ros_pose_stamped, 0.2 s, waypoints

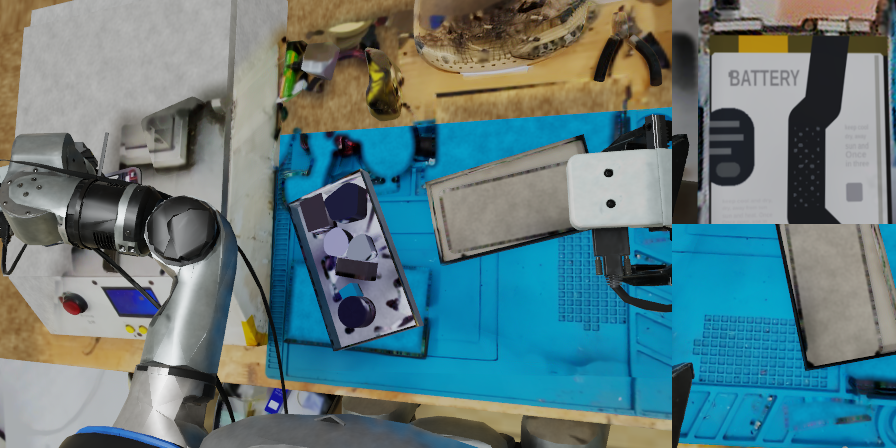R 230 -180 162, -5 60 -80, 100 7 -1, 82. L 246 398 132, -9 52 -85, 99 16 -1, 82. Camera 156 -196 708, 11 42 -90, 6 -91 -42
right_pose: {position: {x: 0.2297, y: -0.1800, z: 0.1619}, orientation: {x: -0.645, y: -0.694, z: -0.216, w: 0.237}}
right_gripper: {position: 0.0816}
left_pose: {position: {x: 0.2457, y: 0.3983, z: 0.1325}, orientation: {x: -0.624, y: -0.731, z: -0.175, w: 0.212}}
left_gripper: {position: 0.0822}

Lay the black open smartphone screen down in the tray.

right_pose: {position: {x: 0.2308, y: -0.1801, z: 0.1640}, orientation: {x: -0.646, y: -0.694, z: -0.219, w: 0.232}}
right_gripper: {position: 0.0822}
left_pose: {position: {x: 0.2459, y: 0.3982, z: 0.1327}, orientation: {x: -0.624, y: -0.731, z: -0.175, w: 0.212}}
